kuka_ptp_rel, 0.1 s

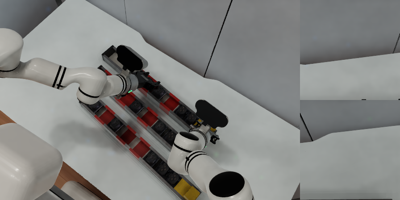R joints 72 88 -2 71 41 -40 -73, 493 -199 71, 53 -7 -84, -13 -99 0, 32. L joints -63 -101 153 66 -23 -47 -86, 525 65 105, 67 -11 -73, -16 -99 1, 50. Camera 135 -207 990, 33 24 -91, 58 -81 0

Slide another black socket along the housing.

R: PTP_REL {A1 0.06, A2 -0.10, A3 0.01, A4 0.13, A5 0.05, A6 -0.05, A7 -0.01}
R: GRIP(19.3)
L: PTP_REL {A1 3.28, A2 2.25, A3 -1.64, A4 0.60, A5 -0.13, A6 2.39, A7 3.17}
L: GRIP(51.0)
